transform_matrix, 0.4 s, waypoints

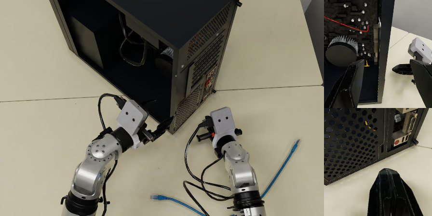R 458 -131 53, 84 29 -46, 32 -95 -2, 0. L 411 -1 215, 64 -74 -20, -75 -66 3, 54. Camera 75 8 938, 43 -1 -90, -3 -100 0
right matrix: 0.439 0.319 0.840 0.458 0.129 -0.948 0.292 -0.131 0.889 -0.020 -0.457 0.053; gripper: 0.000
left matrix: 0.159 -0.749 0.644 0.411 -0.132 -0.662 -0.738 -0.001 0.978 0.032 -0.204 0.215; gripper: 0.054

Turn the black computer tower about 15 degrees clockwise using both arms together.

right matrix: 0.414 0.327 0.850 0.463 0.140 -0.945 0.296 -0.127 0.900 -0.003 -0.437 0.063
left matrix: 0.139 -0.753 0.643 0.411 -0.137 -0.658 -0.741 -0.005 0.981 0.015 -0.194 0.222; gripper: 0.053
